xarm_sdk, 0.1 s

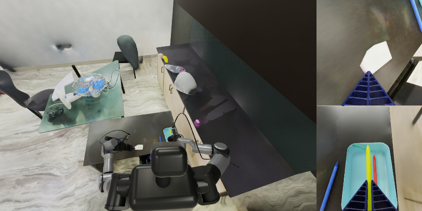R 443 -139 92, 70 12 -70, 18 -98 0, 8. L 373 226 14, 20 -62 -76, -43 -75 50, 0. Camera -101 28 1259, 62 -4 -78, -6 -100 0
right.set_servo_cartesian([443.2, -139.0, 91.6, 179.8, -45.3, 10.3])
right.set_gripper_position(68)
left.set_servo_cartesian([373.0, 226.4, 13.5, 147.0, -24.5, -14.8])
left.set_gripper_position(0)

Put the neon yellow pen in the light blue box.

right.set_servo_cartesian([442.3, -138.4, 89.4, 180.0, -45.3, 10.2])
right.set_gripper_position(0)
